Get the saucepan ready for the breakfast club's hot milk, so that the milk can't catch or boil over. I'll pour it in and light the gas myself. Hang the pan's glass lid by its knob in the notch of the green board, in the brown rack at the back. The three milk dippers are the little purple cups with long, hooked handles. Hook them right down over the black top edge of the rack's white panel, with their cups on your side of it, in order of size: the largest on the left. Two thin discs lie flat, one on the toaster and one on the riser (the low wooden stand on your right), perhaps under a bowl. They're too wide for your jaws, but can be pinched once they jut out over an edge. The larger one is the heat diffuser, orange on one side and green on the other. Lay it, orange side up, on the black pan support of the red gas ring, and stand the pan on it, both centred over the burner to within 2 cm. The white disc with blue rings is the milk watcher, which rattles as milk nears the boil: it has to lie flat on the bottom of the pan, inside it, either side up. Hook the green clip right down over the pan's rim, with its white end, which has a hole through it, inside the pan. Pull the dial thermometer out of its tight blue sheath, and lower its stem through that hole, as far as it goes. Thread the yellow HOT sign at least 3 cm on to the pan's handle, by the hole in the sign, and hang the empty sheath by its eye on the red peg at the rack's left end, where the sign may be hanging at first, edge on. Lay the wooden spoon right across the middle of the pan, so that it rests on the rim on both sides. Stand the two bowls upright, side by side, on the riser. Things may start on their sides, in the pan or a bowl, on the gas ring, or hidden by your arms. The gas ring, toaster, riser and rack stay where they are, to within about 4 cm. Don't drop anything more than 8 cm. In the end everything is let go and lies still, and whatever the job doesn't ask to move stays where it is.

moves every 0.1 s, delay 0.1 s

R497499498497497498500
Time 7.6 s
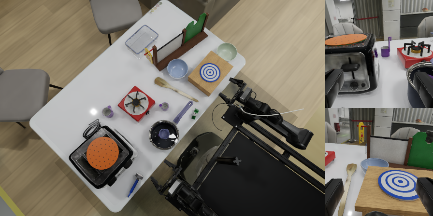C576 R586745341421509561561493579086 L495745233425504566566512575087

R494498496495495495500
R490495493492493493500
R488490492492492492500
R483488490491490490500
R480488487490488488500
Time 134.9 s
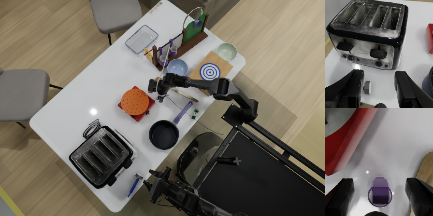C576 R496777343476597503514500599060 L484731226424553536547507588036

R511470498
R516471498499500501500
R521472497499501502500
R525482496499501508500
R523492496499502512500
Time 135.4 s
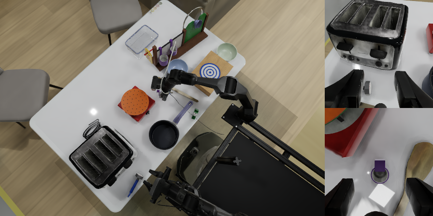C576 R503765342473596503515501599060 L484731226424553536547507588036

R516498498500501513500
R508505499501500512500
R503509500502499510500
R500512500503499508500
R499512501503499507500
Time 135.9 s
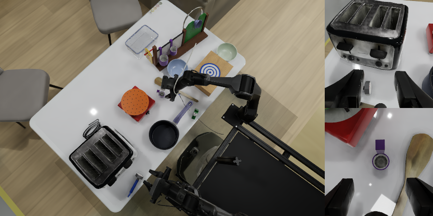C576 R509766341459591504515503599060 L484731226424553536547507588036

R499511501503499507500
R498511501503499507500
R498511501503499507500
R497508501502500505500
R497505501501500503500
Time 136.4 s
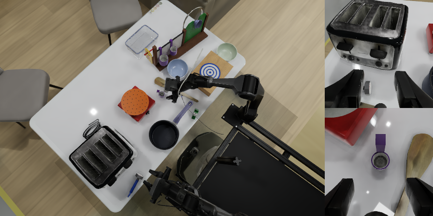C576 R510769341453588506513501599060 L484731226424553536547507588036

R496503502
R496503502
R496503502
R496503501
R497503501
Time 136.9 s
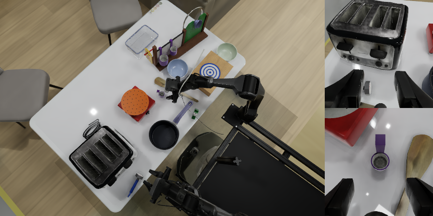C576 R510769341452587506513501599060 L484731226424553536547507588036

R498504500
R499504500
R500504500
R500503499
R500501500
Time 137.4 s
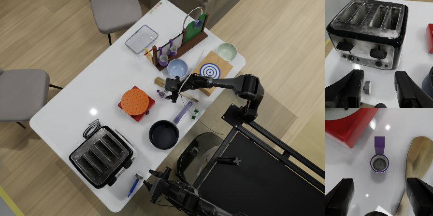C576 R509770342451587506514500599060 L484731226424553536547507588036

hold
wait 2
R495508501
R490515501
R484521502500501501500
R481519502
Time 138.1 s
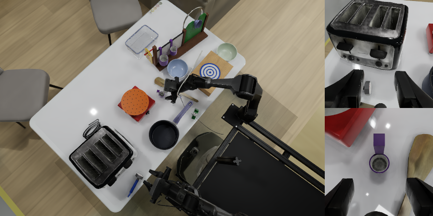C576 R508774342453588506514501599060 L484731226424553536547507588036

R484511501
R486508501
R487505500
R488503500
R489502499501500503500
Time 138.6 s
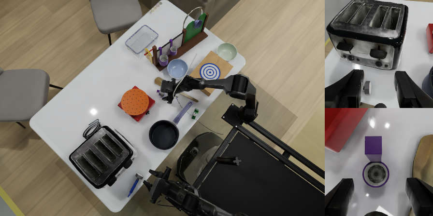C576 R504782343453588507515501599060 L484731226424553536547507588036

R490500499
R489499499
R490499500
R492497500
R494496499
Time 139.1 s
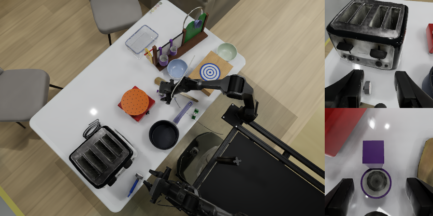C576 R502785344452587507515500599060 L484731226424553536547507588036

R495494499
R495494499
R496494499
R496494498
R496494498
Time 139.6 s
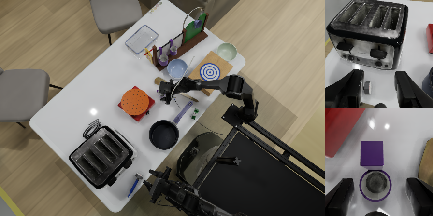C576 R501786344452587507515500599060 L484731226424553536547507588036

R497495498500500501500
R497495498
R497495498
R497495498
R497495499
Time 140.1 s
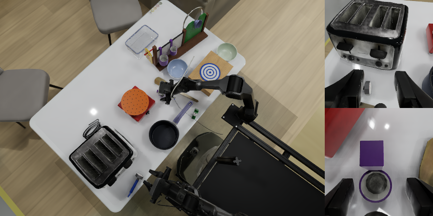C576 R501786344452587507515500599060 L484731226424553536547507588036

R497495499
R498496500
R498496500
R498497499
R499497499
R499498499
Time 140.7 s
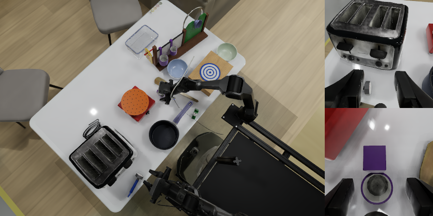C576 R501786343451587507515500599060 L484731226424553536547507588036

R500498500
hold
hold
R500499501500500500460
R500499500500500500460
R500499500500500500460
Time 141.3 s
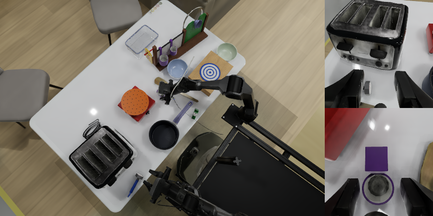C576 R500785343451587507515500599040 L484731226424553536547507588036

R500499500500500499468
R501499500500500499468
R500500500500500500468
R501492500
R502483500
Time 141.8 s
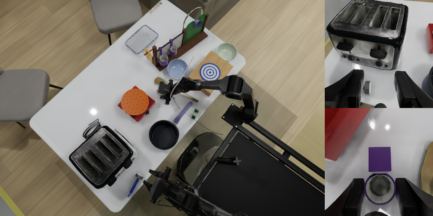C576 R500785343451587507516501599033 L484731226424553536547507588036

R502474504
R502468508501501500490
R504460521501505501490
R508454535501509501490
R512451549500514502490
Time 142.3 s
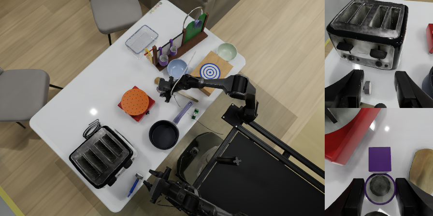C576 R501771347451586509518501598033 L484731226424553536547507588036

R515452554499516503490
R518455557498518503490
R520458558498519503490
R521466552498517502490
R521473546498515502490
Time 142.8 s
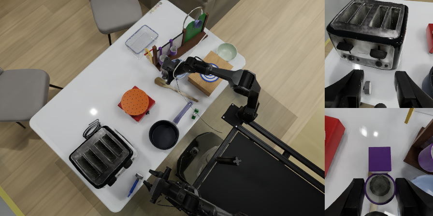C576 R506755366450585518539504592033 L484731226424553536547507588036

R520479541499514501490
R514486529499510501490
R516489530499510500490
R520491533499510499490
R524492539499512498490
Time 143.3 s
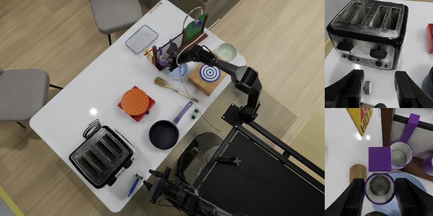C576 R513747380452584524553506584033 L484731226424553536547507588036

R519496531500510498490
R520501532500509497490
R521504534500509497490
R524505540500511496490
R519505532501509497490
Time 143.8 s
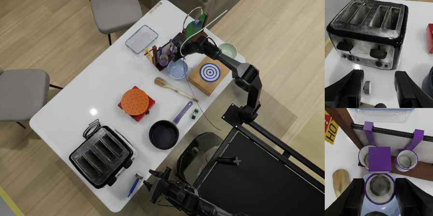C576 R522744394458586530565505576033 L484731226424553536547507588036

R518508533501508497490
R518510536502508498490
R518511537502508498490
R516513536502507498490
R512512531502506498490
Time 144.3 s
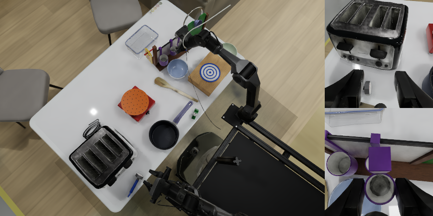C576 R529747406464586535573502568033 L484731226424553536547507588036

R509511527502505499490
R508510523502504499490
R506506517502503500490
R504504516502503500490
R503503515502502500490
